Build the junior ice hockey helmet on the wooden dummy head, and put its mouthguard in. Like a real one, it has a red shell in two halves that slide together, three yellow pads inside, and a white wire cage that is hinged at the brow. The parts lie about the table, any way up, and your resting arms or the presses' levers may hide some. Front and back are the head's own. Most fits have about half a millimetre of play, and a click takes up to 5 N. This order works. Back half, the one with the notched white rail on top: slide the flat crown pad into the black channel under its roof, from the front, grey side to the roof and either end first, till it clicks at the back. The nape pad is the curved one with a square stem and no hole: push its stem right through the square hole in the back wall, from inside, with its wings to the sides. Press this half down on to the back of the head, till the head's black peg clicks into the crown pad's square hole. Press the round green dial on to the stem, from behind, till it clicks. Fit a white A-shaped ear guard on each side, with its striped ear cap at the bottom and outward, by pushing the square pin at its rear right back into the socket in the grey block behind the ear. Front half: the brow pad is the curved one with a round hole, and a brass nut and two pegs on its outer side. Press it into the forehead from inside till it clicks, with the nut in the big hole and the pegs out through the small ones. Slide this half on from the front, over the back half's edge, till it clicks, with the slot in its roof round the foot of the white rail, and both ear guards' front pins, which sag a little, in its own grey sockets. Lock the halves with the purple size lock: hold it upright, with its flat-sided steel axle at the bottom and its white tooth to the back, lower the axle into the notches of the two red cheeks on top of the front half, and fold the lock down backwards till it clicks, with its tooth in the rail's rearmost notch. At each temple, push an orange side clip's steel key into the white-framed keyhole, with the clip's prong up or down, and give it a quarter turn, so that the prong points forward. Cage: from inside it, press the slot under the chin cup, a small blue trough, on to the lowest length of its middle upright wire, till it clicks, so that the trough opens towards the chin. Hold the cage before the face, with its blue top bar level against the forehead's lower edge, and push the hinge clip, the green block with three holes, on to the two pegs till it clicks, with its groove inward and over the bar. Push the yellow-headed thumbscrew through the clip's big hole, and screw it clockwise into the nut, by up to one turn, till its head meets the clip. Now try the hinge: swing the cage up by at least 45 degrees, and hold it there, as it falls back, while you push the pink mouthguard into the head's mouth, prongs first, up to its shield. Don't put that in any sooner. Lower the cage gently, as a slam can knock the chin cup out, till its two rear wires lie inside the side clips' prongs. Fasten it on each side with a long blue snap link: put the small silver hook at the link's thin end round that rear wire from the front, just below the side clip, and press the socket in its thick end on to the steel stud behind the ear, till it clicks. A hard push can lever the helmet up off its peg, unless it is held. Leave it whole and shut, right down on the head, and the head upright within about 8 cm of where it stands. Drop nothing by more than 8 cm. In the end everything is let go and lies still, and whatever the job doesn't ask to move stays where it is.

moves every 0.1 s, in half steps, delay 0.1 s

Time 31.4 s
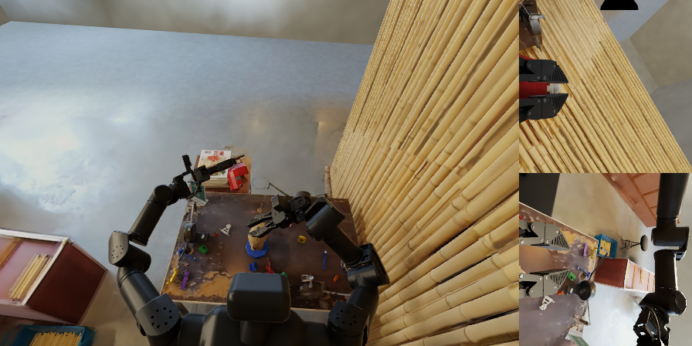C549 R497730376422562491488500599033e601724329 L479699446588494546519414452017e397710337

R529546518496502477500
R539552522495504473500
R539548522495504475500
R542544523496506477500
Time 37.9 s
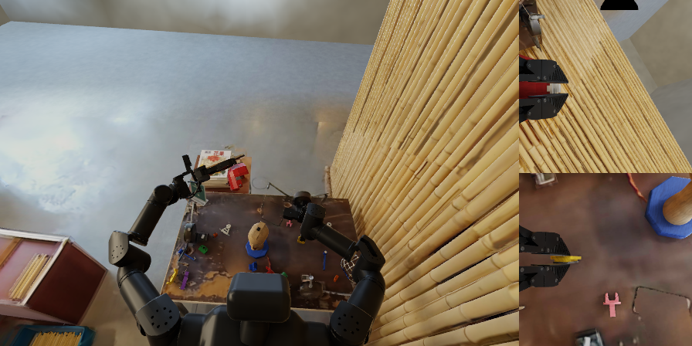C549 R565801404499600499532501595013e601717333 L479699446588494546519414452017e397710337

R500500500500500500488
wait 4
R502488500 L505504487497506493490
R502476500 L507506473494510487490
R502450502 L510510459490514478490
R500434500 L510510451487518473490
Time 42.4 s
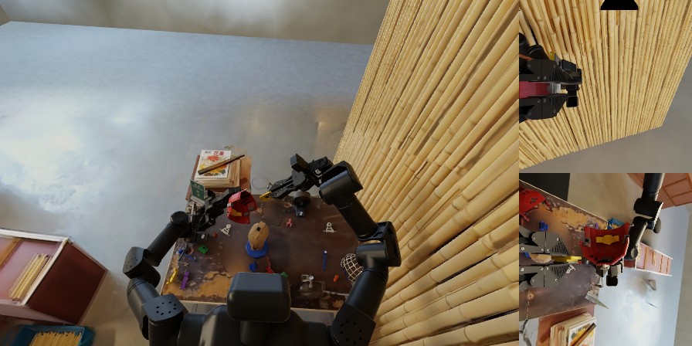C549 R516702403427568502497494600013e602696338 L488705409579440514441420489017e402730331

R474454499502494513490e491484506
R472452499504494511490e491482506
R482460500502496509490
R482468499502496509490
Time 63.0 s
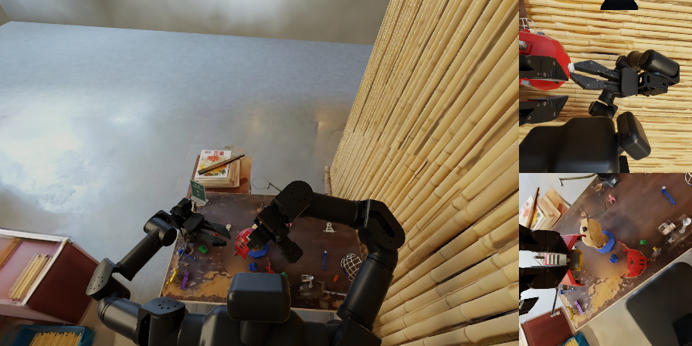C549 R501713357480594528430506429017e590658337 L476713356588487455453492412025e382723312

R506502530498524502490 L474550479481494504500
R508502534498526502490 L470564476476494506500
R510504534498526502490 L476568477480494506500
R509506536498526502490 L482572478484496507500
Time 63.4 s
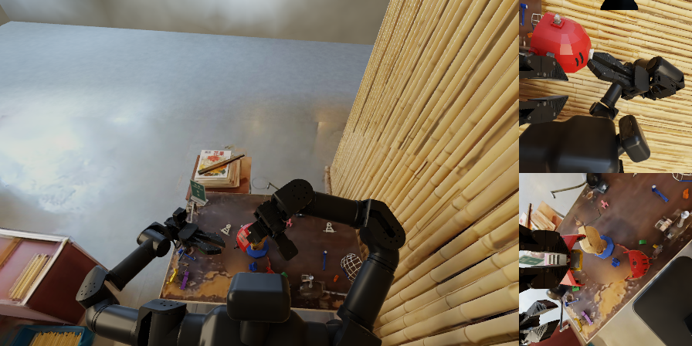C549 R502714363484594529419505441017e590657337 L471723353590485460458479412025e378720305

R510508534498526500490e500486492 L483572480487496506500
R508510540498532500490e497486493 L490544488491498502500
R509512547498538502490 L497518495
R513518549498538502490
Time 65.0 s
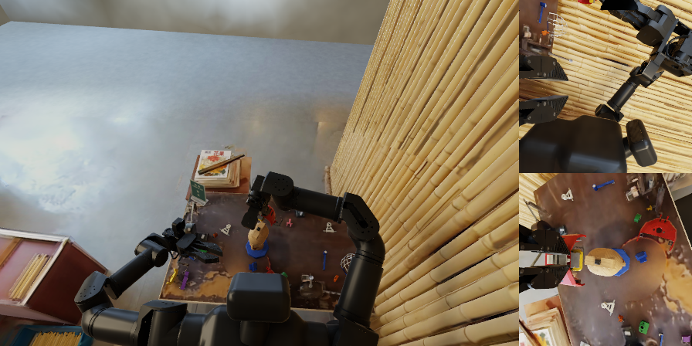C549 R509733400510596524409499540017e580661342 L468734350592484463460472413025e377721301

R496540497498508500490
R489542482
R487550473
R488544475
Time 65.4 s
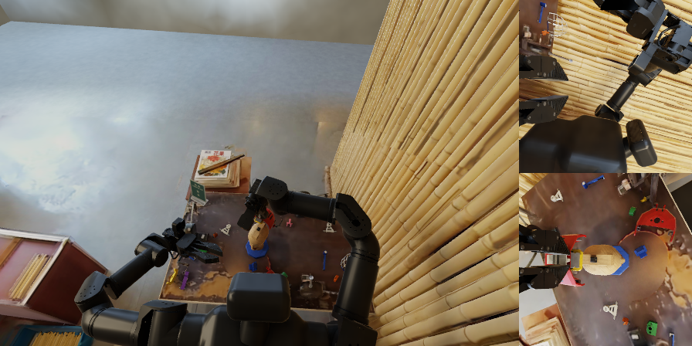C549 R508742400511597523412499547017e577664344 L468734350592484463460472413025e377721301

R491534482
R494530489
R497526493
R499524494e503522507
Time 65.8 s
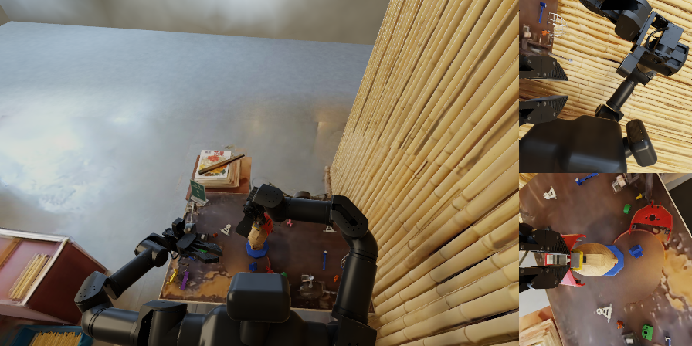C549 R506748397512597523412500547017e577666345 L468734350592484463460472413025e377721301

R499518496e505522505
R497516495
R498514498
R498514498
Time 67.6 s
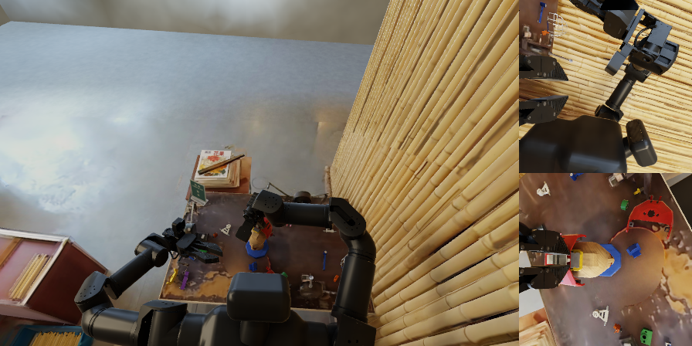C549 R506755396511597523412499547017e577671346 L468734350592484463460472413025e377721301

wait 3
R500502498
hold
R500506500
R500506500
R500508500
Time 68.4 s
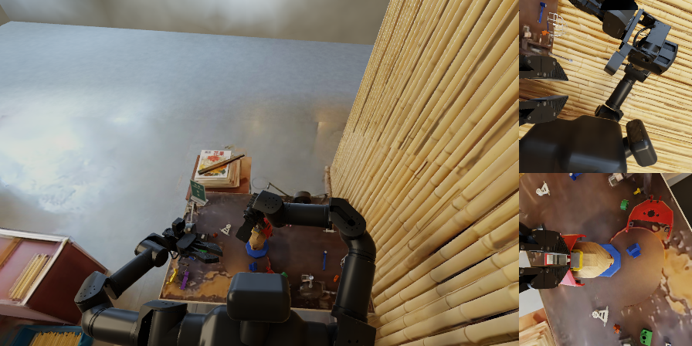C549 R506756396511597523412499547017e577671346 L468734350592484463460472413025e377721301

R500506500
R500506500
R498506500
R498504502
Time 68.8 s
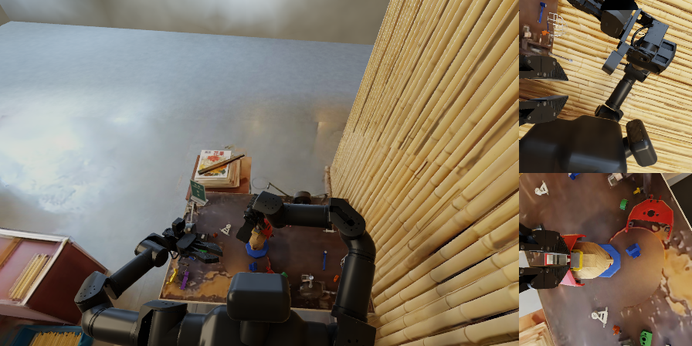C549 R506757396511597523412499547017e578672346 L468734350592484463460472413025e377721301

R498502502
Re502510502
Re504510503
hold
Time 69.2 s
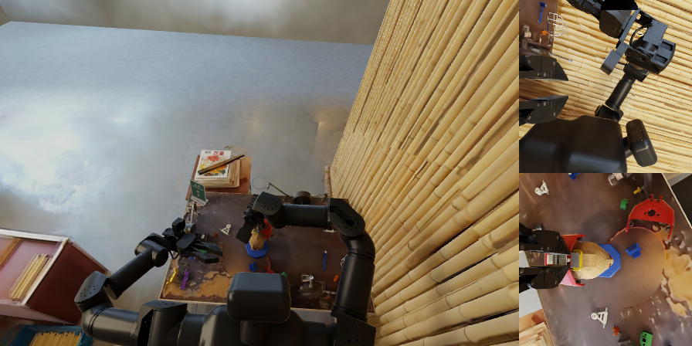C549 R506758396511597523412499547017e577673347 L468734350592484463460472413025e377721301

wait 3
R500500500
R500504500500502500490
R500506500
R500506498
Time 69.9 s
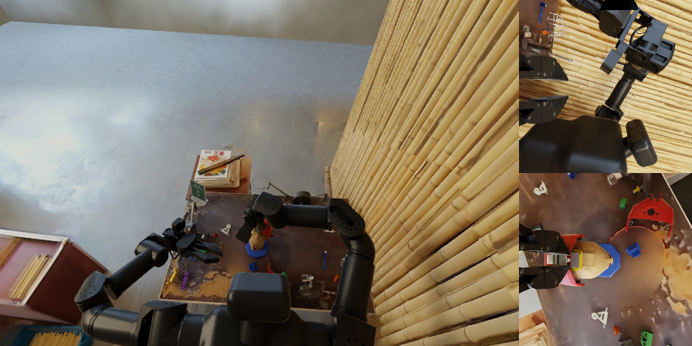C549 R506758396511597522412499547017e578673347 L468734350592484463460472413025e377721301

R500506500
R500508500
R500510498
R500510498
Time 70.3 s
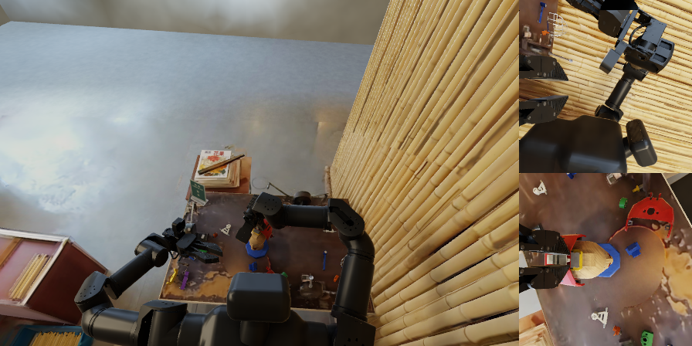C549 R506758396511597522412499548017e578674347 L468734350592484463460472413025e377721301

R500512498
R500510498
R500508498e504514503
R500506498e504514503
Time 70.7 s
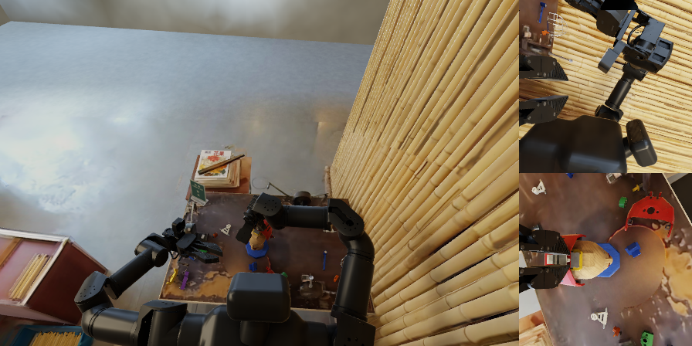C549 R506760396511597523412499548017e578674347 L468734350592484463460472413025e377721301

R500504498
R500504498
R500504498
R500504498
R500504498
R500504498
R500506498
R500508498
R500508498
R500508498
R500500500
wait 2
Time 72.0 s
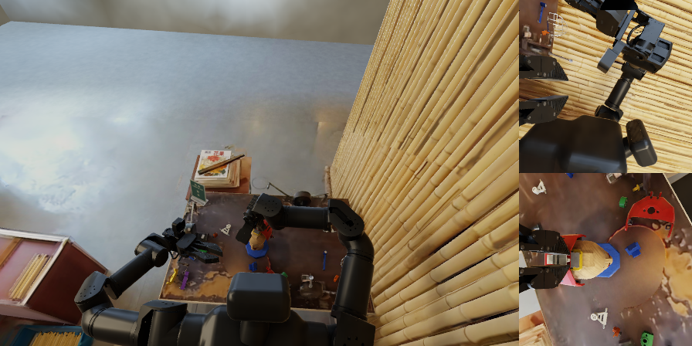C549 R506760396511597523412499547017e578676347 L468734350592484463460472413025e377721301

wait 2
R500500500500492500490
R500500500500482500490
R500500500500478500490
R500500500502478500490
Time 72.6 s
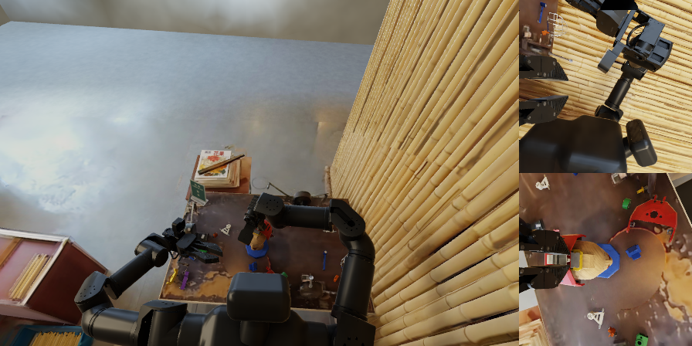C549 R506760396509597523408499540017e579676347 L468734350592484463460472413025e377721301

R502502500500478500490
R506502501500480498490
R507502503500480498490
R509502504500480498490
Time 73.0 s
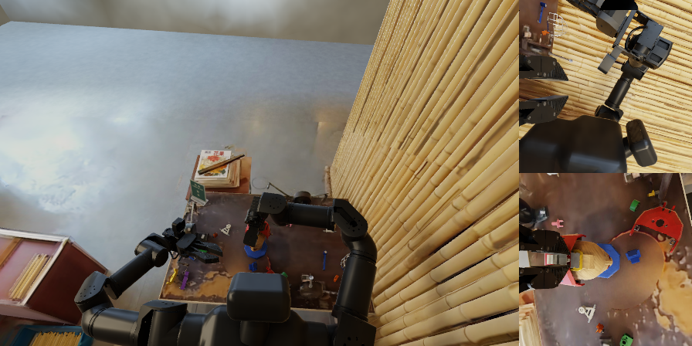C549 R504760395505597524403499524017e580676346 L468734350592484463460472413025e377721301

R511500508502496500490
R511500508502510500490e506510501
R509500508502510498490e504510501
R509500508
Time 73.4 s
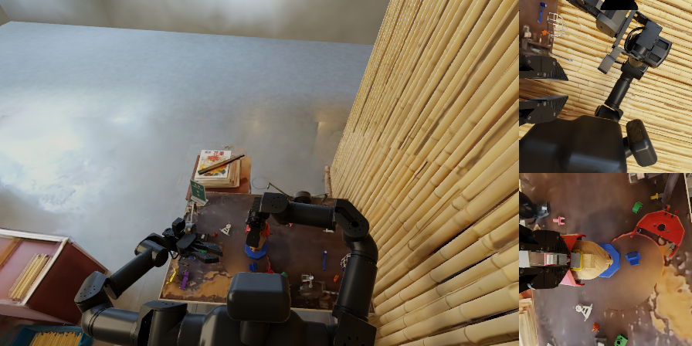C549 R505760395504597525402498521017e581676346 L468734350592484463460472413025e377721301

R509500506
R509500506
R509500508
R509500508
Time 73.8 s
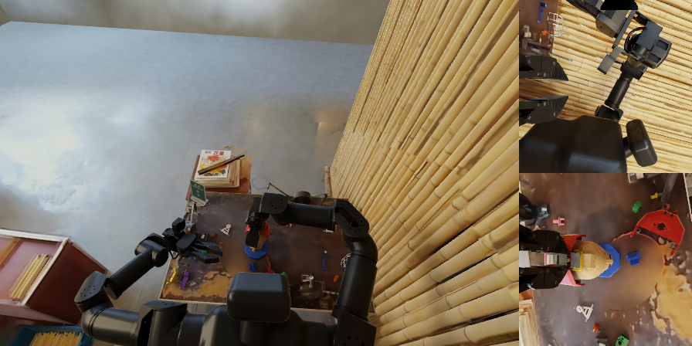C549 R505760395504597525402499522017e581677346 L468734350592484463460472413025e377721301

R507500505
R507500505
R506500503
R504500503
R504502503
R502500500500500500514
R500500500500500500508
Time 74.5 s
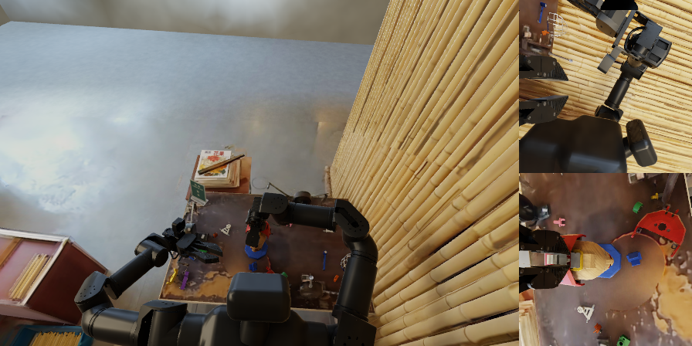C549 R505760396504597525403499522017e581677346 L468734350592484463460472413025e377721301

R498500500500500500506
R496500497
R495492495
R494482491
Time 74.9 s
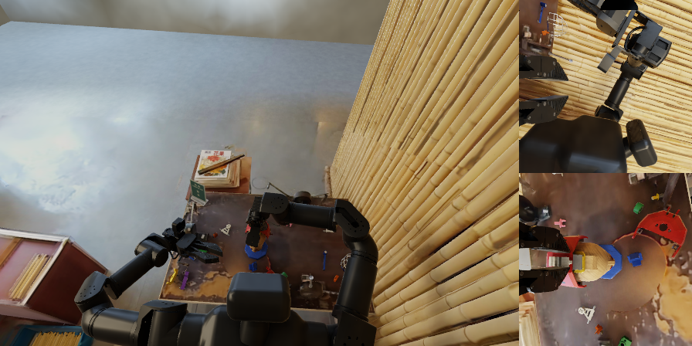C549 R506759396505597525403499523025e582676346 L468734350592484463460472413025e377721301

R492468488
R492462488
R493446484
R490432480
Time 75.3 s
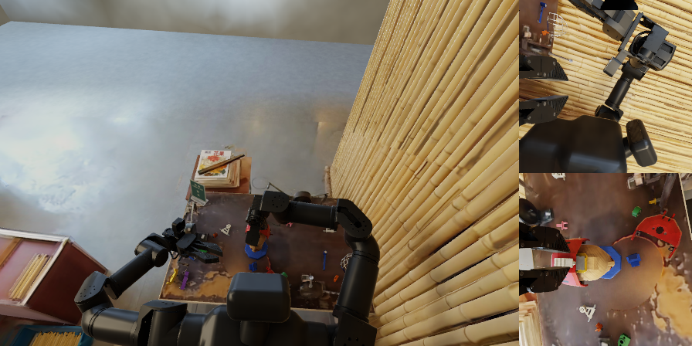C549 R506754394506597525403500523025e582674346 L468734350592484463460472413025e377721301

R488450488
R491480496
R495498495
R495500495
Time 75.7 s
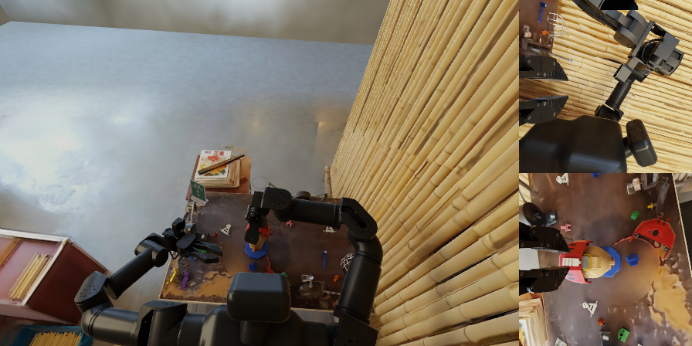C549 R505747393505597525403499523025e583671345 L468734350592484463460472413025e377721301

R493500495
R493500495
R494498497
R494498499
R496498499
hold
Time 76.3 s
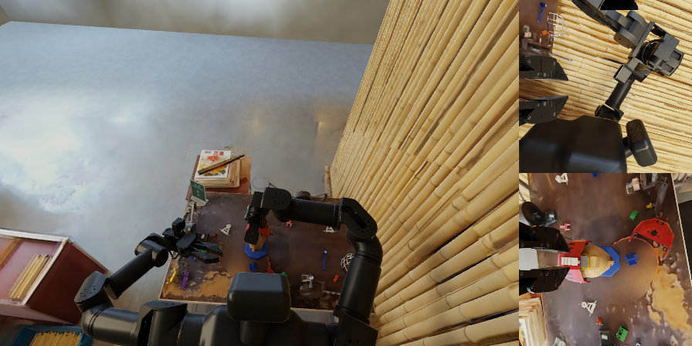C549 R505746392505597525403499523025e583671344 L468734350592484463460472413025e377721301

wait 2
R515502487495508503500
R528506473489514506500
R540522463486520509525
R545538458484522509525
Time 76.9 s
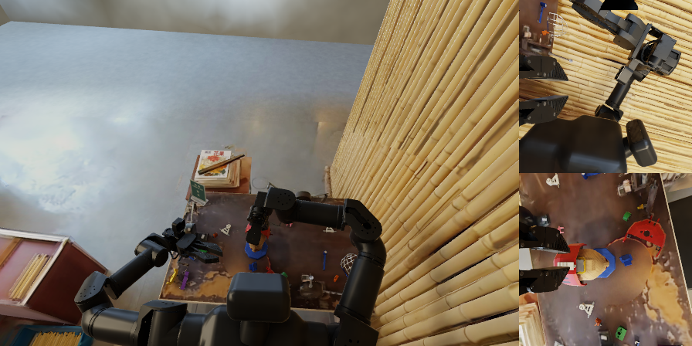C549 R508747389503598520404497529027e587672343 L468734350592484463460472413025e377721301

R543540459484518507519
R540546463486518508507
R540552463486520508500
R543558457484520507500
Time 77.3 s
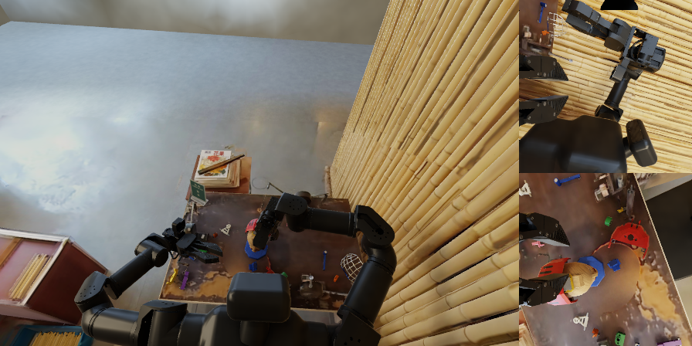C549 R515755381498599511410494543049e597676340 L468734350592484463460472413025e377721301

R528536473489512504500
R525538474489512504500e527532487
R530548469489516506500e534540480
R538560463486518508500
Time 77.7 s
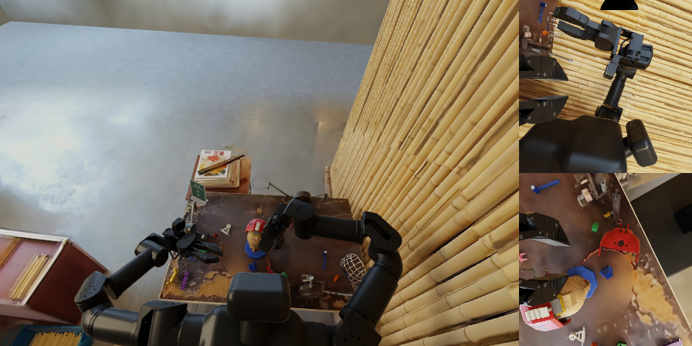C549 R521763376495600503415494553049e603681337 L468734350592484463460472413025e377721301

R525538474491510504500
R525542474489512504500
R528552469489514506500
R538564463485518505500
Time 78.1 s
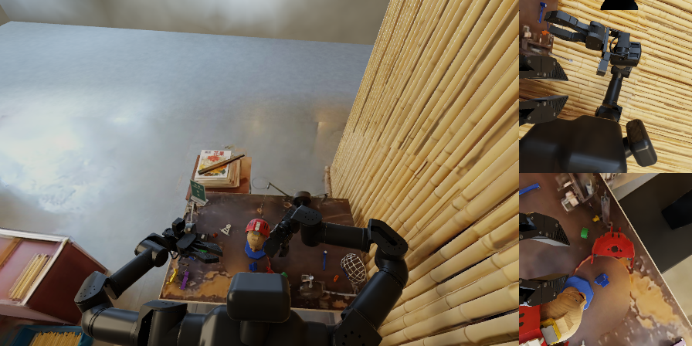C549 R526771371490599497421494561049e609687333 L468734350592484463460472413025e377721301

R526542472489512504500
R525544476491510504500
R526554472491512504500
R533562466487514504500
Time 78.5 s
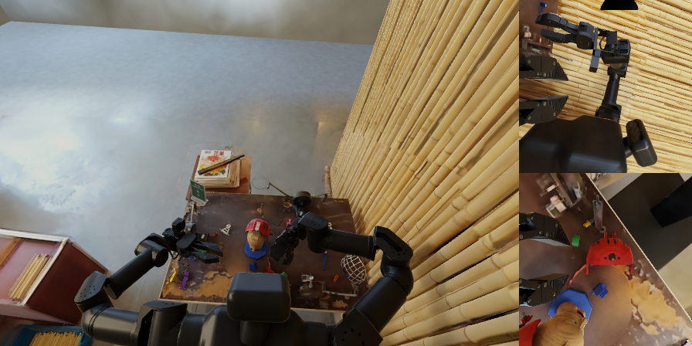C549 R531781366486599491427495568049e614692328 L468734350592484463460472413025e377721301

R523544474491510502500e518532479
R518538481493508503500e514528482
R513536484493506503500
R515536487494506501500
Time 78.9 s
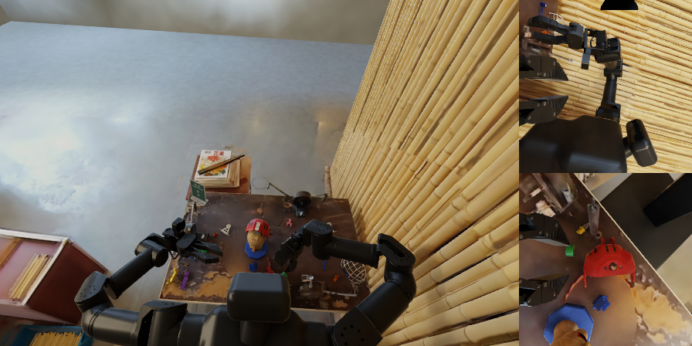C549 R535789362482598487432497573049e617697325 L468734350592484463460472413025e377721301

R512530488496506501500
R510524490496504501500
R510520490
R508518491498504502500
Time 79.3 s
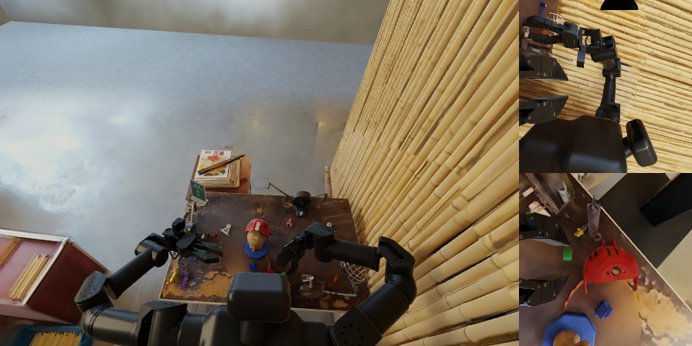C549 R537794360481597485434498575049e618699323 L468734350592484463460472413025e377721301

R508518491
R508518491496504499500
R508518491
R505512495
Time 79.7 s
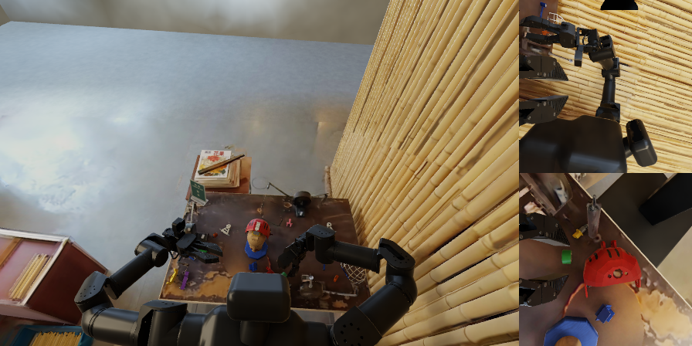C549 R538797359480597485436499577049e619700322 L468734350592484463460472413025e377721301

R505508495
R502504498
R502504498
R502504498
R503504496
hold
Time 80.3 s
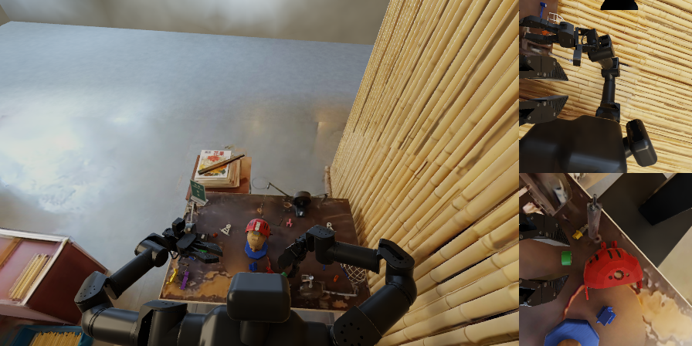C549 R538798359480597484436499577049e619700322 L468734350592484463460472413025e377721301

hold
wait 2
R497518495
R495534493500498498500
R494538489
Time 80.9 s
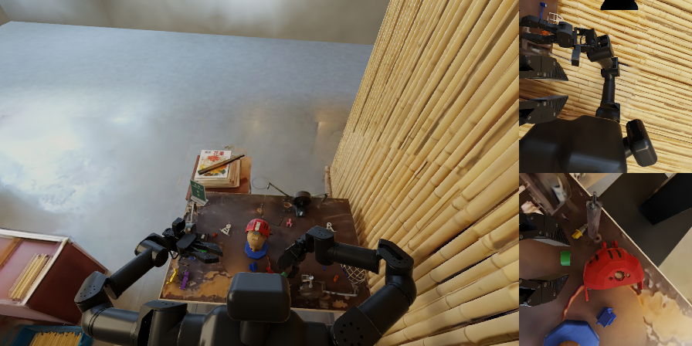C549 R538800358480597485436499577049e618701323 L468734350592484463460472413025e377721301

R495528493
R497522495
R498520498
R496518497
